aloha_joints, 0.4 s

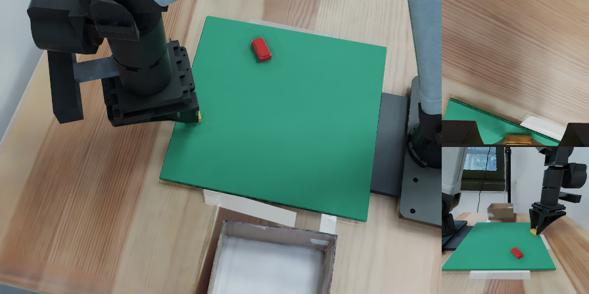R joints 6 112 75 -53 0 -20, 306 18 26, -2 0 -100, 43 -90 -1, 28. Camera 190 337 623, 10 -41 -90, -97 -23 0
[0.105, 1.962, 1.306, -0.933, -0.002, -0.344, 0.38]

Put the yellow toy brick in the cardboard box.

[0.178, 1.869, 1.399, -1.123, -0.002, -0.336, 0.32]
